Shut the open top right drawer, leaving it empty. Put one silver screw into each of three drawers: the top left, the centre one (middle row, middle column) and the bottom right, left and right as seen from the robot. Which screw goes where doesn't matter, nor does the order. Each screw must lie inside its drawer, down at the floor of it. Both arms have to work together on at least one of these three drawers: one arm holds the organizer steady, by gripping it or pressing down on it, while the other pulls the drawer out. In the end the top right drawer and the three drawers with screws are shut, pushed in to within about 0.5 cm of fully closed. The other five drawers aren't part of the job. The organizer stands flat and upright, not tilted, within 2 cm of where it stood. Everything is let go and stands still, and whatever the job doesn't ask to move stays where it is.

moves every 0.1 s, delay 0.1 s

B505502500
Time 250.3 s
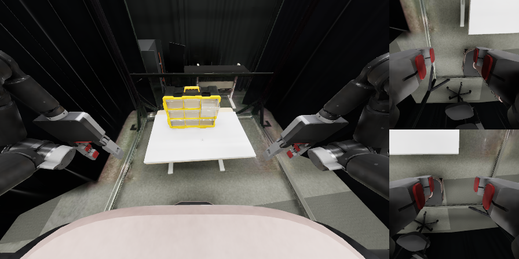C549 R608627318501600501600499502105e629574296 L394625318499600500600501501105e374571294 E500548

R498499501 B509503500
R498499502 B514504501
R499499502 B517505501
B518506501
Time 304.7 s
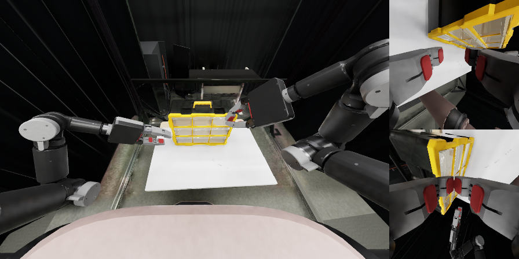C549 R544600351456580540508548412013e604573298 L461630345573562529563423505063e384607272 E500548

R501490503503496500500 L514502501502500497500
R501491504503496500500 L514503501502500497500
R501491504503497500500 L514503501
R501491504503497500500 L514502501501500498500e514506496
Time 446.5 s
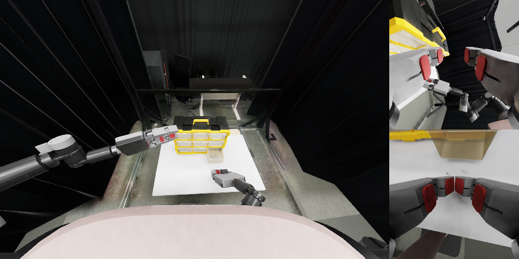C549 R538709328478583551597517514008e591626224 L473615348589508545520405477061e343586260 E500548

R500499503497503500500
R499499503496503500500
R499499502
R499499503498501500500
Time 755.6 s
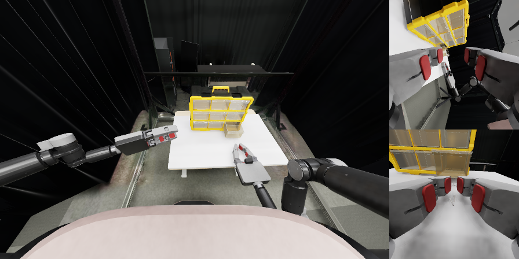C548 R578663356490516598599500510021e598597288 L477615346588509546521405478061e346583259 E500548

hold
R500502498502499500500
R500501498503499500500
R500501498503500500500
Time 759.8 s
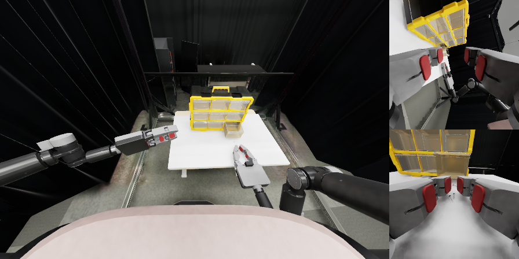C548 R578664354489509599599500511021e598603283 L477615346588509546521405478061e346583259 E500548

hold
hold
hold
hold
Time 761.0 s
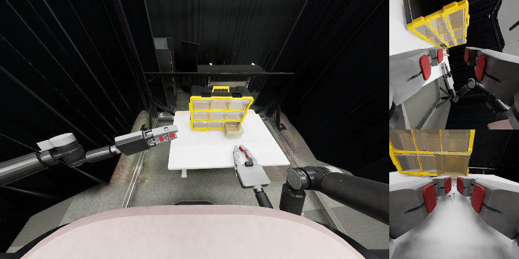C548 R578664354489509599599500511021e598603283 L477615346588509546521405478061e346583259 E500548

hold
hold
hold
hold
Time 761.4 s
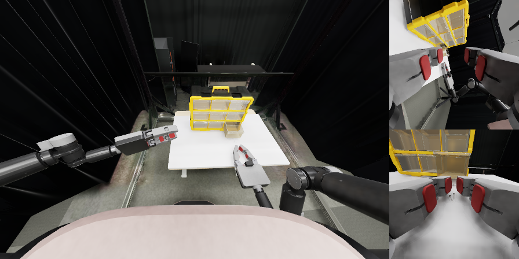C548 R578664354489509599599500511021e598603283 L477615346588509546521405478061e346583259 E500548

hold
hold
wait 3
R500501501500500500507
R500502501500500500505
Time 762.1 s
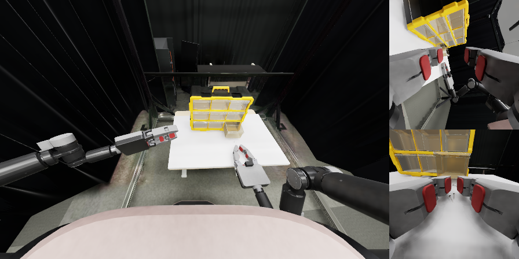C548 R578664354489509599599500511026e598603283 L477615346588509546521405478061e346583259 E500548

R500502501
R500502501
R500502501
R500503501
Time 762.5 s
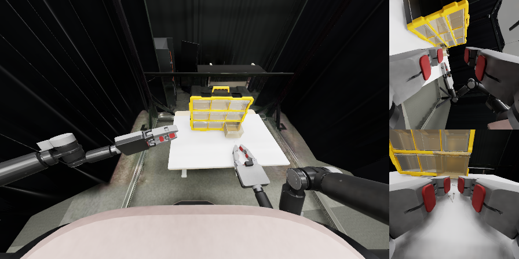C548 R578664355489509599599500511026e598604283 L477615346588509546521405478061e346583259 E500548

R500503500
R500502500
R500502500
R500502500
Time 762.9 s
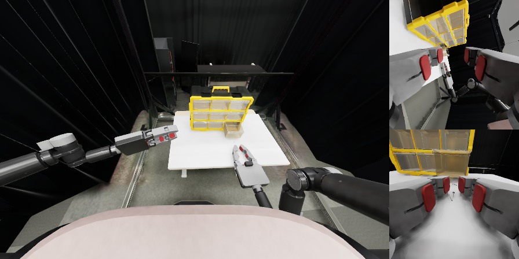C548 R578665355489509599599500511027e598604282 L477615346588509546521405478061e346583259 E500548

R500503500
R500502500
hold
hold
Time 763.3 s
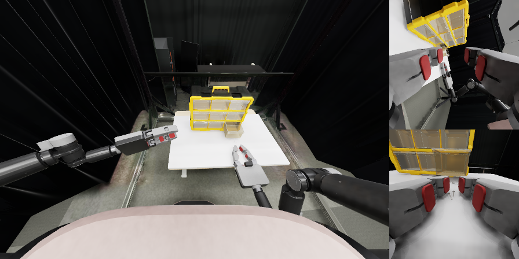C548 R578666355489509599599500511026e598604282 L477615346588509546521405478061e346583259 E500548

hold
hold
hold
hold
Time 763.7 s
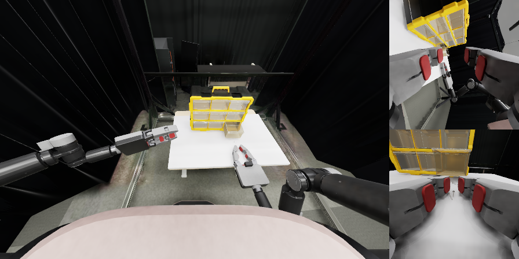C548 R578666355489509599599500511025e598604282 L477615346588509546521405478061e346583259 E500548

hold
hold
hold
hold
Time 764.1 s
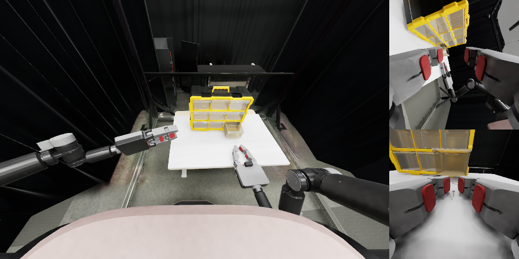C548 R578666355489509599599500511026e598604282 L477615346588509546521405478061e346583259 E500548

hold
hold
hold
hold
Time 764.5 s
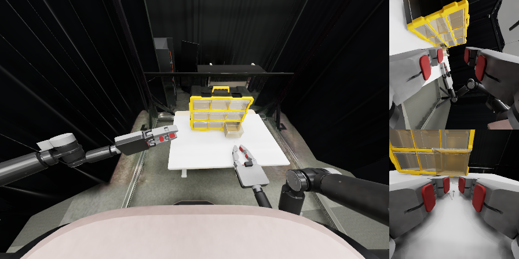C548 R578666355489509599599500511026e598604282 L477615346588509546521405478061e346583259 E500548

hold
hold
hold
hold
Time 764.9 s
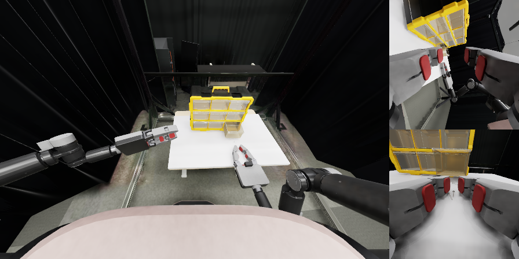C548 R578666355489509599599500511025e598604282 L477615346588509546521405478061e346583259 E500548

hold
hold
hold
hold
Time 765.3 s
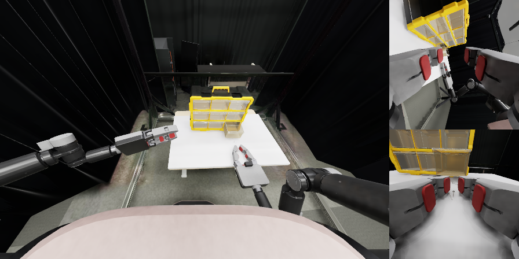C548 R578666355489509599599500511026e598604282 L477615346588509546521405478061e346583259 E500548

hold
hold
hold
hold
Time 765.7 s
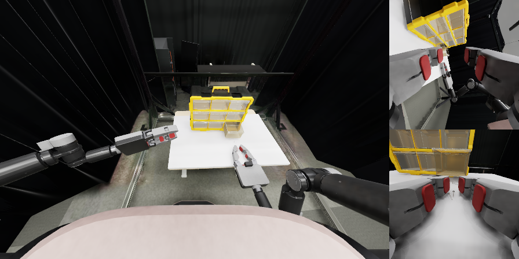C548 R578666355489509599599500511026e598604282 L477615346588509546521405478061e346583259 E500548

hold
hold
hold
hold
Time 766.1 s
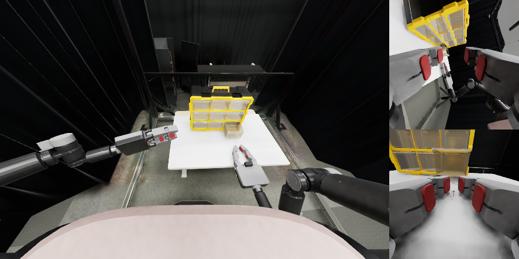C548 R578666355489509599599500511025e598604282 L477615346588509546521405478061e346583259 E500548

hold
hold
hold
hold
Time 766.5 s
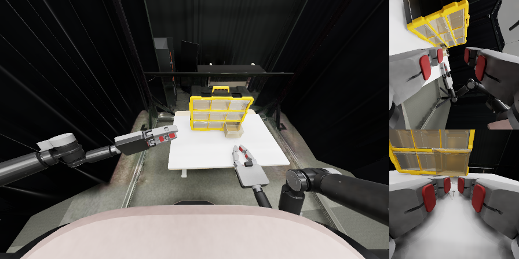C548 R578666355489509599599500511026e598604282 L477615346588509546521405478061e346583259 E500548

hold
hold
hold
hold
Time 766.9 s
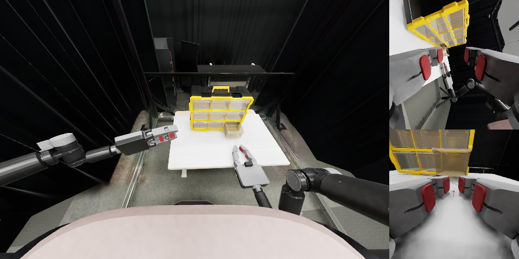C548 R578666355489509599599500511027e598604282 L477615346588509546521405478061e346583259 E500548

hold
hold
hold
hold
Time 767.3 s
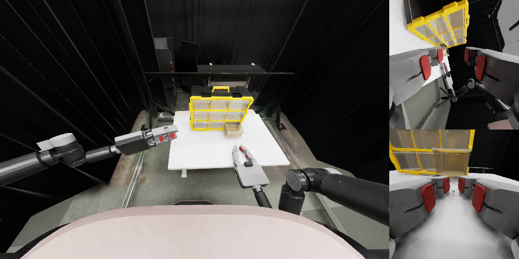C548 R578666355489509599599500511026e598604282 L477615346588509546521405478061e346583259 E500548

hold
hold
hold
hold
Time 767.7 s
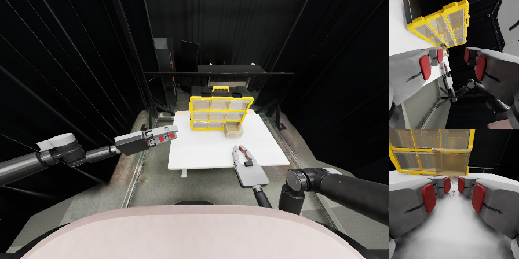C548 R578666355489509599599500511026e598604282 L477615346588509546521405478061e346583259 E500548

hold
hold
hold
hold
